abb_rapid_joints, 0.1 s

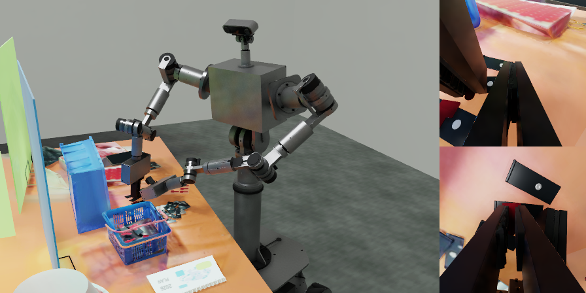R joints 148 -91 -93 -70 10 117 101, 519 -201 28, 4 -11 -99, -95 -31 0, 7. L joints 27 107 -24 -41 -94 11 47, 482 -209 19, 12 -89 -44, -99 -15 3, 0. Base. Camera 1478 1183 840, -68 -64 -34, -68 73 0
T_ROB_R: MoveAbsJ [147.9,-90.9,-93.4,-70.5,9.8,116.9,101.2], vmax, fine, tool0;
T_ROB_R: g_MoveTo 7.1;
T_ROB_L: MoveAbsJ [27.4,106.9,-23.8,-41.3,-94.3,10.9,46.8], vmax, fine, tool0;
T_ROB_L: g_MoveTo 0.0;
Set_base [0.0,0.0,0.0];

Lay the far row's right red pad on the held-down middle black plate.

T_ROB_R: MoveAbsJ [147.5,-90.9,-93.3,-70.8,9.8,116.9,101.1], vmax, fine, tool0;
T_ROB_R: g_MoveTo 5.0;
T_ROB_L: MoveAbsJ [27.4,107.0,-23.6,-41.1,-94.3,11.2,46.6], vmax, fine, tool0;
